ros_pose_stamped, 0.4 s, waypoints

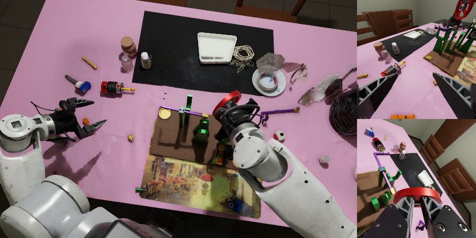R 464 17 276, 57 54 -62, 81 -24 53, 9. L 253 396 164, 75 -32 -58, -40 -92 -1, 80. Camera 152 -5 960, 28 17 -95, 53 -85 0
right_pose: {position: {x: 0.4636, y: 0.0171, z: 0.2758}, orientation: {x: -0.655, y: -0.617, z: -0.435, w: 0.004}}
right_gripper: {position: 0.0090}
left_pose: {position: {x: 0.2528, y: 0.3964, z: 0.1645}, orientation: {x: 0.869, y: -0.185, z: 0.451, w: 0.088}}
left_gripper: {position: 0.0796}

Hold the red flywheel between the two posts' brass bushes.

right_pose: {position: {x: 0.4522, y: 0.0589, z: 0.2975}, orientation: {x: -0.742, y: -0.467, z: -0.475, w: 0.078}}
right_gripper: {position: 0.0000}
